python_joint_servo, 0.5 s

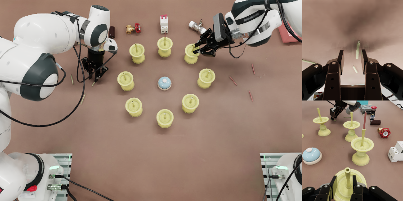R joints 2 33 22 -115 73 142 -132, 540 -150 98, 0 79 -62, 100 -1 -1, 31. L joints -37 41 15 -105 -7 110 9, 436 346 18, -50 27 -82, -48 -88 0, 31. Camera -36 21 1051, 32 4 -95, 0 -100 -4
right.servo_j([0.041, 0.570, 0.390, -2.014, 1.267, 2.484, -2.307])
right.gripper.move(0.031)
left.servo_j([-0.645, 0.709, 0.256, -1.830, -0.128, 1.918, 0.164])
left.gripper.move(0.031)

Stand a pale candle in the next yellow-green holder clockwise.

right.servo_j([0.043, 0.586, 0.391, -2.001, 1.279, 2.491, -2.326])
right.gripper.move(0.032)
left.servo_j([-0.646, 0.715, 0.251, -1.844, -0.137, 1.947, 0.166])
left.gripper.move(0.032)
